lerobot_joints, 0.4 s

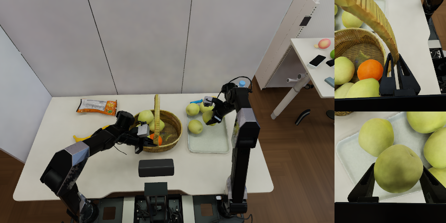R joints -4 131 -126 79 26 -66, 401 -273 93, 13 44 -89, 91 -40 -7, 72. L joints -36 102 -66 11 -46 35, 235 10 152, -2 -86 -50, -100 3 0, 8. Camera -137 -23 941, 57 -3 -82, -4 -100 1
{"right_j1.pos": -3.8, "right_j2.pos": 130.9, "right_j3.pos": -125.6, "right_j4.pos": 79.0, "right_j5.pos": 25.8, "right_j6.pos": -65.8, "right_grip.pos": 74, "left_j1.pos": -36.5, "left_j2.pos": 101.8, "left_j3.pos": -66.1, "left_j4.pos": 10.7, "left_j5.pos": -46.3, "left_j6.pos": 35.3, "left_grip.pos": 8}

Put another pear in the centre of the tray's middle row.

{"right_j1.pos": -4.3, "right_j2.pos": 126.7, "right_j3.pos": -103.0, "right_j4.pos": 60.1, "right_j5.pos": 25.9, "right_j6.pos": -65.9, "right_grip.pos": 53, "left_j1.pos": -36.5, "left_j2.pos": 101.8, "left_j3.pos": -66.1, "left_j4.pos": 10.7, "left_j5.pos": -46.3, "left_j6.pos": 35.3, "left_grip.pos": 0}
